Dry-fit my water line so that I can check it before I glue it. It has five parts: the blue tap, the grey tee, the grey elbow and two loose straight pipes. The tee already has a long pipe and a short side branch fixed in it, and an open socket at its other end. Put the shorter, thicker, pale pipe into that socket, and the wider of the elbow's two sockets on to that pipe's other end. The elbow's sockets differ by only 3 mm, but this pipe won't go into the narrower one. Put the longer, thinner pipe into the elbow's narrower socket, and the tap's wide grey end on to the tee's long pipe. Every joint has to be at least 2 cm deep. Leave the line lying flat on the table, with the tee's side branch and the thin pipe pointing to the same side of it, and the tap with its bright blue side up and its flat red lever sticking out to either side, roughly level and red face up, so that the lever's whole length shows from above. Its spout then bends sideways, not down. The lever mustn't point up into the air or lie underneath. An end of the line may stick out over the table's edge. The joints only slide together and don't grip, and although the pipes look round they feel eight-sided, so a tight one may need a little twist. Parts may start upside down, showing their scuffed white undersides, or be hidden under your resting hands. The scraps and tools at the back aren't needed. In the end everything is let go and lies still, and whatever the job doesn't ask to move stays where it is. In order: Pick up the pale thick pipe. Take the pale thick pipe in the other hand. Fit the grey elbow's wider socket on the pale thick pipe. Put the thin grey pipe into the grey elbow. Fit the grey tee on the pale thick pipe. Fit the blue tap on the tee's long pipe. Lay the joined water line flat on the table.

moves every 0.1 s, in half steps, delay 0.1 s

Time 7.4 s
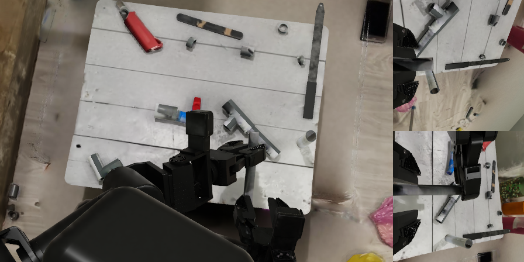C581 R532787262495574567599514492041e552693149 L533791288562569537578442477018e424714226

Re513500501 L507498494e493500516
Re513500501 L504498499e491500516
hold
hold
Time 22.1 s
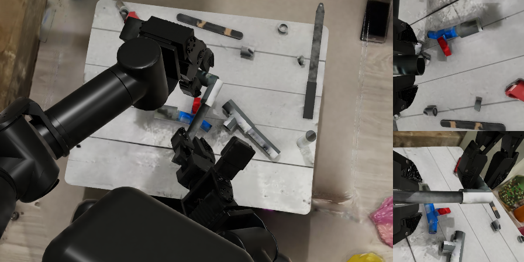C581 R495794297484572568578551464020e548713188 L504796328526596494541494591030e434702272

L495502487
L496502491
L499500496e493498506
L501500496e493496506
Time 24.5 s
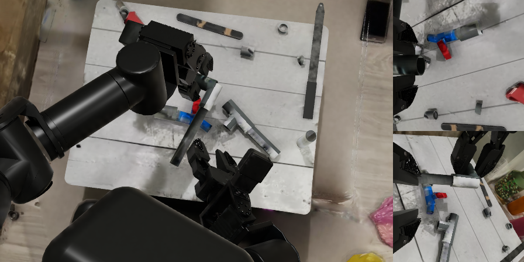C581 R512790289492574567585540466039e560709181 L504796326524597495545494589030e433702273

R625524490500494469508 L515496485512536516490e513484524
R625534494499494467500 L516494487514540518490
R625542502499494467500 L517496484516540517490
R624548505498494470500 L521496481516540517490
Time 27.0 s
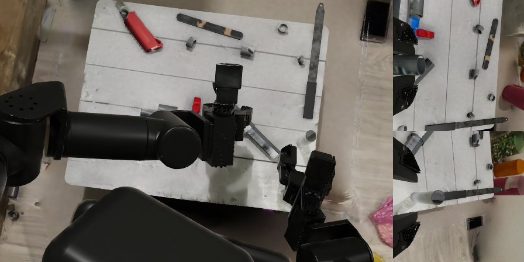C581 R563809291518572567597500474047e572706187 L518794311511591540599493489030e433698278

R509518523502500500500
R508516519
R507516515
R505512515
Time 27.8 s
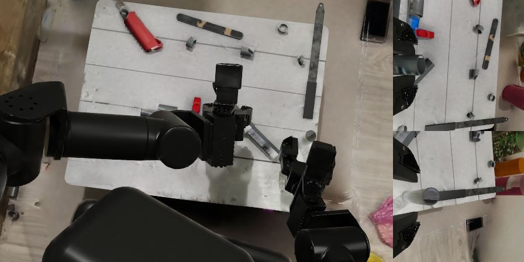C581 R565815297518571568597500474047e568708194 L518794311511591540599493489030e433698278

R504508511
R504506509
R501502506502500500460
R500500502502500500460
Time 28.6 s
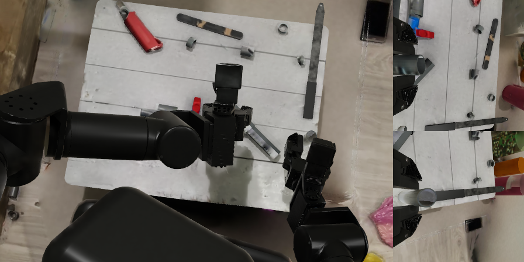C581 R565816299518571568597500474024e567709196 L518794311511591540599493489030e432698278

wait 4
L493494497504508499490
L487488495510516498490
R500498500 L474480491518530496490
L468474486523540495490
R494464501500498500490 L470476484525544495490
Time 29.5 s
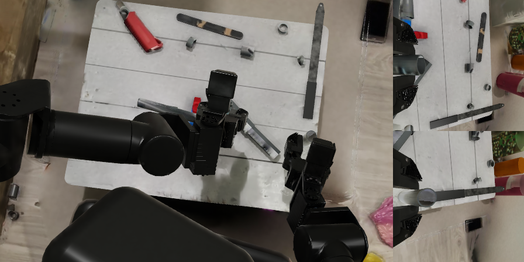C581 R565816299518571568597500474024e568709195 L515790310520586546596492473030e425696279

R490432500500494500490 L481480479525546491490
R475396505500488502490 L490486480522542489490
R460378504501482504490 L494492479520538490490
R451366508503476505490 L506494478518536488490
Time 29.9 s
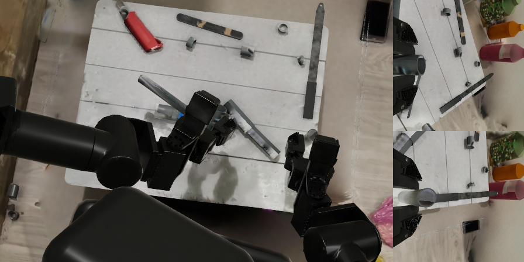C581 R562799298513572568598500482024e578702189 L512786306545574551580493440030e412692281

R450370506501476506490 L510498480516536488490e473500489
R440374506501472506490e550458487 L518502480516536487490e481506486
R429378505501468506490e542462497 L520508479516534487490
R411410496499466506490 L533512475515536483490
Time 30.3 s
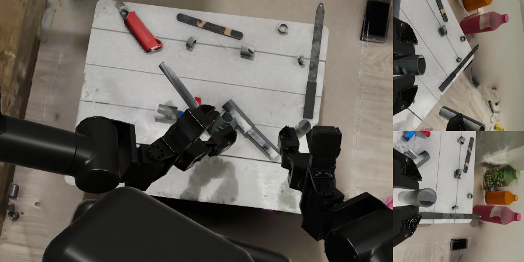C581 R550775297496574568600504501024e589694187 L517785302565562544559494420030e409693279

R401436494499464506490 L544518468514540481490
R423468494499474504490 L554524466514542479490
R458488497500486502490 L560528465512542479490
R481498498 L546524474507528486490
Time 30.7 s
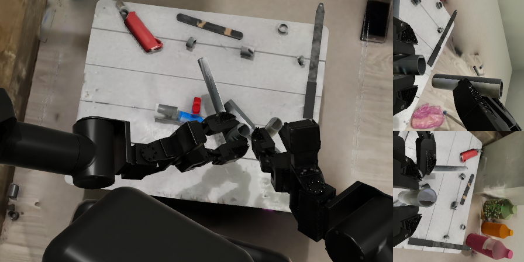C581 R536767296482574565598507519024e592692189 L528788295585546525530495405030e414697276

R492498500 L532518485504516491490
R498496502 L519510492503510493490
R498496502 L512504498
R498496502 L504502499
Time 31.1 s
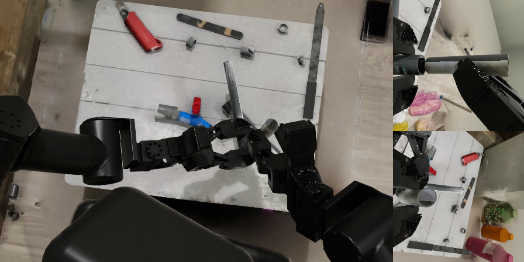C581 R535768296481574565598507520024e592692190 L533791293589542518522496402030e421700273

R498496502 L504500499
hold
hold
hold
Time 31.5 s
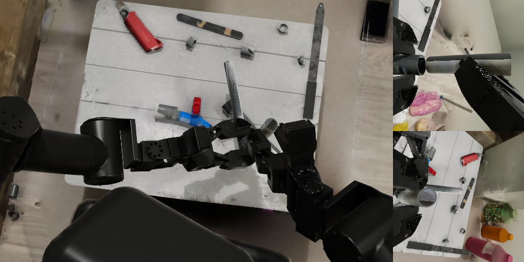C581 R534767296481574565598507520024e592693190 L533791293589542519522496403030e422701273

R498504500
R496510499
R495514497
R497514495
R497514495
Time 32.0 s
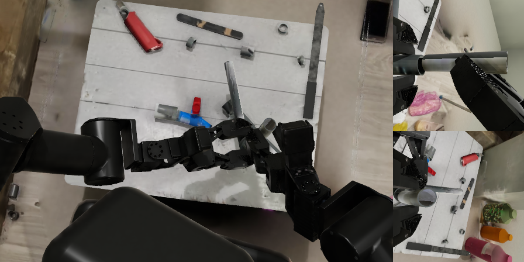C581 R534768296481573565598507520024e591693190 L533791293589541519522496403030e422701273

R493508495
R489502494
R489500494
R485498495
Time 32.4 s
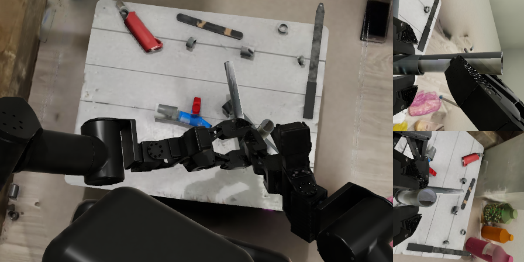C581 R533769296482574565598506520024e590694190 L533791293589541519522496403030e422701273

R485502495
R485506495
R491510496499500513490
R495512497496500521490 L502498498
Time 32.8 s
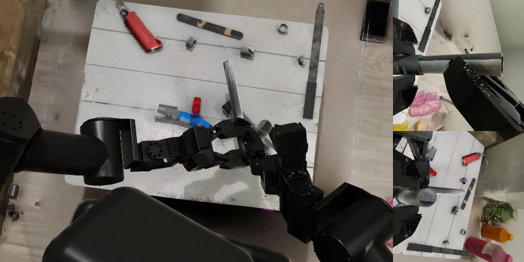C581 R532770296481573566598508520025e590694189 L532791293589542519523497403030e422701273

R497508496495500517490 L505496497
R499506496495500517490 L505494497
R501508496494500522490 L505494497
R504508497494502522490 L505494497
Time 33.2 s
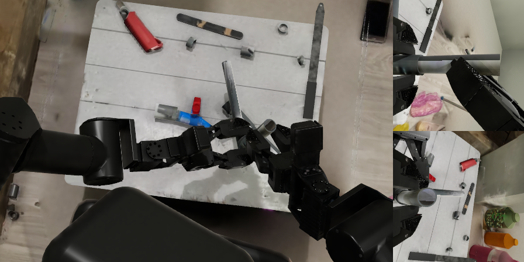C581 R534771296472572564596521519025e592692188 L532791293589542519523497403030e422701273

R501508496495502517490 L505494497
R502508498495500517490 L505494497
R502508500495500517490 L505494497
R504508499495500517490 L504496497
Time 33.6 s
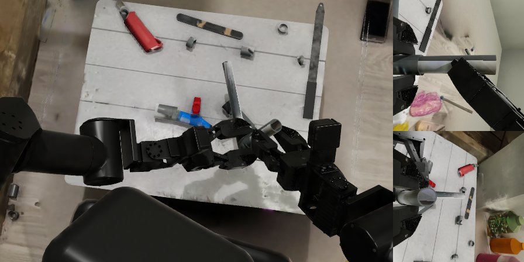C581 R535773296464570562593533518025e593691188 L533791293589542519523496403030e422701273

R506506501496500519490
R504504501499500513490
R500508500
R498512500
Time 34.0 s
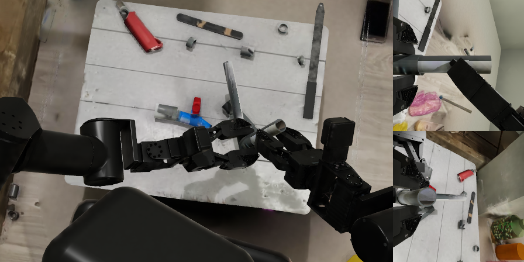C581 R536774296458568561590540518025e593691188 L533791293589541519523496403030e422701273

R498514498
R496514499
R496514499
R496512499
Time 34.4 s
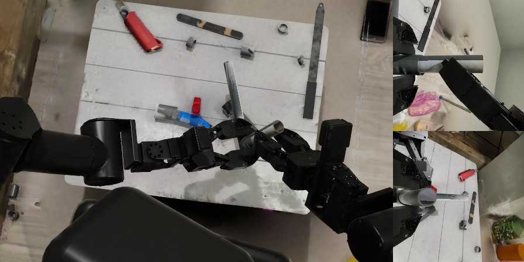C581 R535776296458568560590541517025e592692188 L533790293589541519522496403030e422701273

R496512499
R496512499
R496512499
R496512499
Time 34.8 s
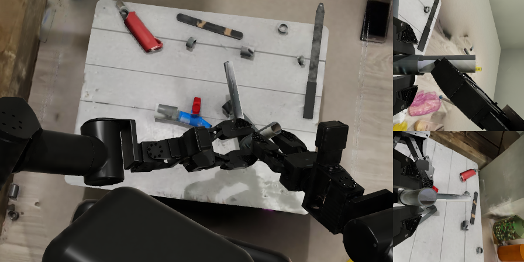C581 R534779295458568560590541517025e590694188 L533790293589541519522496403030e422701273

R494514499
R496512499
R498508500
R500506498 L504498499
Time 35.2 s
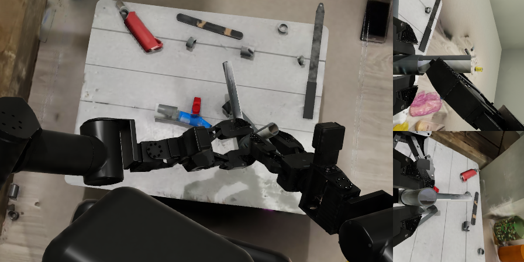C581 R533780295458567561590541518025e590694189 L532791293589542519522497403030e422701273

R500504498 L504496499
R500504498 L504496499
R500504498 L504496497
R500504498 L504496497
R500504498 L504496499
R500504498 L504496499
R500504498498502500518 L504496497
R500504498498502500518 L504496497
R500504498500500500516 L504496499
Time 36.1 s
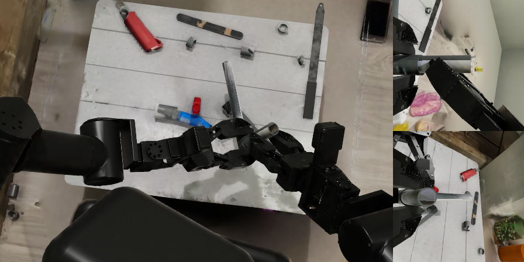C581 R533780296458567561590541517035e589695189 L533790292589541518522496403030e422701273

R502502498500500500507 L497504505
R502504498 L495504505
R502504498 L495504505
R502504498 L495504507
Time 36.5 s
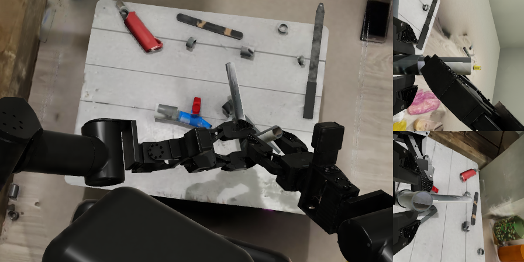C581 R533780296458567561590541517041e590694188 L534790292590541518522496402030e422701273

R502502498 L495504507
R509494486 L495504507
R515484476498498498500 L495504507
R529474463498488490500 L492498510502500502490
R537466453497478484500 L490490512504500501490
R533494464495468477507 L476454530515500503490
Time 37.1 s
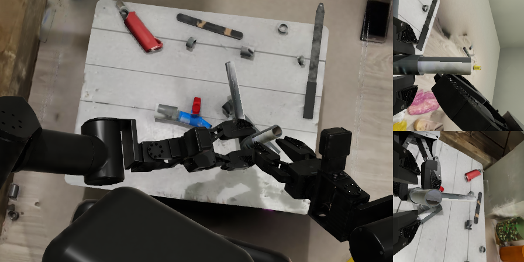C581 R539776288457571556590536524041e595689188 L533789293589541519522497402030e419698275

R523522483496462472507 L462422543525502503490
R511550502499464474505 L450402555535504501490
R509570514499466474500 L444404553537504502490
R497594525499468476500 L435422542542502503490e423446514
